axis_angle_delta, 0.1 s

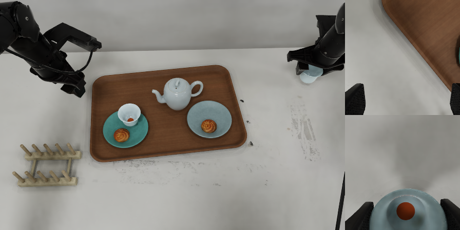R 551 -363 66, 27 0 -96, -5 -100 -1, 55. L 472 245 121, 17 -12 -98, -55 -83 0, 72. Camera 11 -3 672, 56 1 -83, -1 -100 -2

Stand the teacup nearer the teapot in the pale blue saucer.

right position: 0.1 -0.1 1.1; rotation: -0.24 -0.97 0.08 0.6; gripper: 5.0
left position: 0.0 0.3 0.3; rotation: 0.06 0.14 0.99 0.9; gripper: 7.3
